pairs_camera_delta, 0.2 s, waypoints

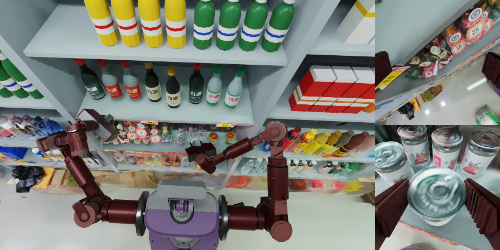R 50 115 1236, -22 -34 91, 96 -22 15, 52. L -376 -5 959, 2 -5 100, 74 67 2, 92. Camera 1194, 1 -53 -85

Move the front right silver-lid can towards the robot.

R: position x=-2 y=+2 z=+1 rotation rx=+0.3 ry=+0.1 rz=+0.4 grip=-6 | L: position x=-1 y=-2 z=+0 rotation rx=+0.0 ry=-0.1 rz=+0.0
